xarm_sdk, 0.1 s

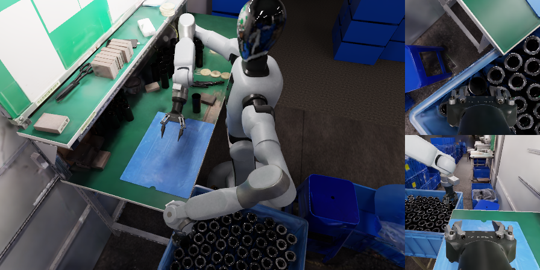R 371 164 191, 25 83 -50, 96 -29 0, 75. L 319 550 -53, 0 0 -100, -86 -52 0, 57. Camera 257 899 1093, -3 -64 -77, -100 5 0
right.set_servo_cartesian([370.7, 164.0, 191.2, -179.9, -59.8, 72.9])
right.set_gripper_position(630)
left.set_servo_cartesian([318.6, 549.6, -53.0, -180.0, 0.2, -58.9])
left.set_gripper_position(476)

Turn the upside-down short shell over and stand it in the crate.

right.set_servo_cartesian([370.6, 164.1, 191.2, -179.8, -59.8, 72.8])
right.set_gripper_position(635)
left.set_servo_cartesian([318.3, 549.4, -64.9, -180.1, 0.1, -58.8])
left.set_gripper_position(458)
